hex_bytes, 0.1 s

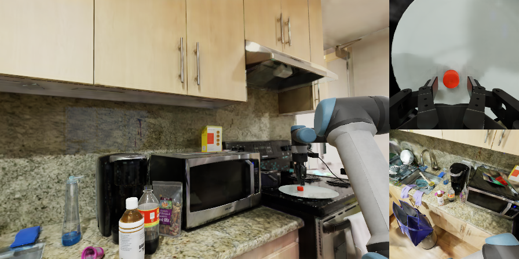R 568 244 1071, 0 100 -1, -23 -1 -97, 46. Camera 296, 0 -5 100, 100 2 0

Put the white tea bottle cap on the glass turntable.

7B78A76BB800800800765
